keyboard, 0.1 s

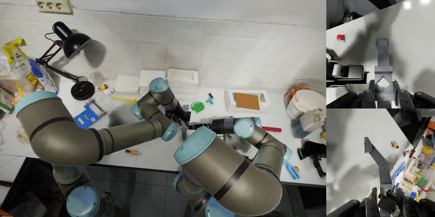R 165 885 477, -86 46 20, -50 -76 -40, 34. L 128 896 507, 45 88 -10, -86 47 21, 31. Camera 1053, 1 83 56, 100 -2 0

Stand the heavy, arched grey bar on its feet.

R> d1 x1 L> x31
